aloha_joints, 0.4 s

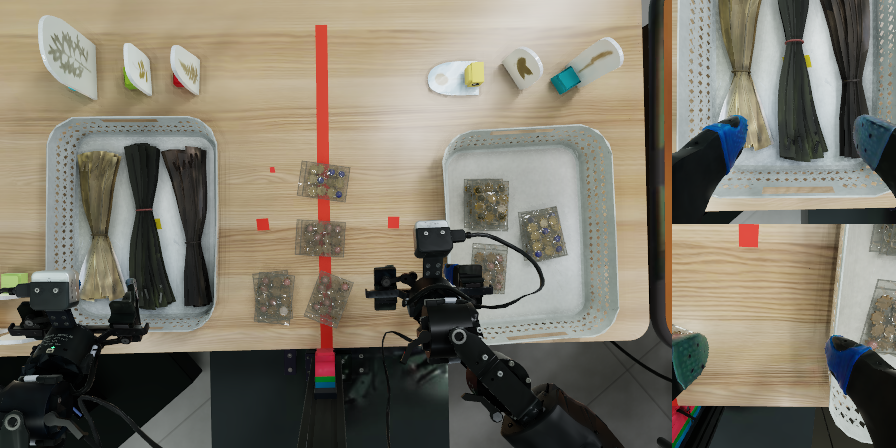R joints 8 39 -40 109 36 -42 -72, 228 -146 97, 24 0 -97, 1 -100 1, 74. L joints 37 -41 -24 114 -46 -2 50, 226 295 153, 57 -2 -82, -2 -100 1, 70. Camera 302 -13 855, 0 -1 -100, -3 -100 1
[0.648, -0.710, -0.413, 1.991, -0.811, -0.033, 0.880, 0.73, 0.142, 0.678, -0.706, 1.896, 0.621, -0.725, -1.261, 0.79]

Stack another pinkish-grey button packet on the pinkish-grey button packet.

[0.648, -0.710, -0.413, 1.991, -0.811, -0.033, 0.880, 0.73, 0.025, 0.364, -0.678, 1.874, 0.231, -0.777, -1.409, 0.80]
